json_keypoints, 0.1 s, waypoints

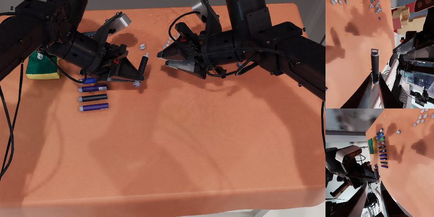R 390 -35 149, 17 83 -54, -12 -52 -84, 23. L 372 29 115, -18 -79 -59, -26 -54 80, 12. Camera -31 -9 850, 42 -2 -91, -4 -100 0
{"right": {"points": [370.3, -134.1, 213.7, 393.1, -23.6, 167.4, 387.8, -46.1, 131.2]}, "left": {"points": [393.0, 122.8, 185.7, 367.4, 19.9, 127.3, 375.8, 37.3, 101.8]}}

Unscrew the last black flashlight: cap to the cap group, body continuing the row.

{"right": {"points": [368.0, -138.5, 212.7, 390.0, -27.8, 166.2, 384.4, -51.1, 129.1]}, "left": {"points": [396.0, 121.3, 182.3, 368.3, 27.7, 111.8, 379.1, 37.1, 97.8]}}
